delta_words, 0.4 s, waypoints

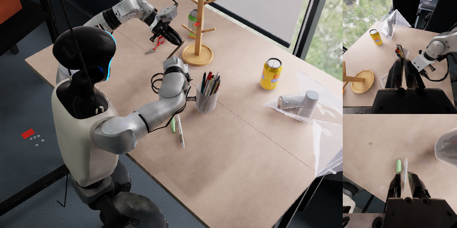R 23 1012 858, -6 100 3, 99 5 12, 15. L 27 828 991, 76 51 -40, -45 -1 -89, 6. Camera 1069, 0 77 64, 100 0 0

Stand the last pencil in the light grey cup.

R right 3 down 1 away 5 tipnear 2 ccw 1 tipright 3 close 1 L right 1 up 2 near 1 tipaway 0 close 6
